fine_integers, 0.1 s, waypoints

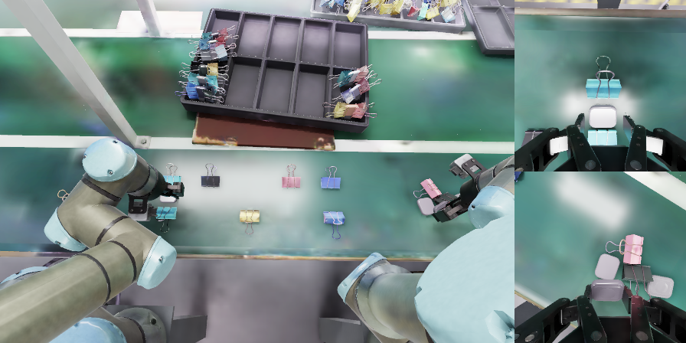R 314 -457 58, 2 1 -100, 52 -86 0, 48. L 355 277 37, 17 0 -99, -1 100 0, 60. Camera 81 18 777, 43 1 -90, 2 -100 0
31424,-45736,5771,-30191,-8409,-362,4758,35493,27747,3683,-97,29716,-20,6048

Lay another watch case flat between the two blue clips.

31530,-45874,6689,-30178,-8460,-308,747,35438,27695,4688,-105,29686,-36,6085
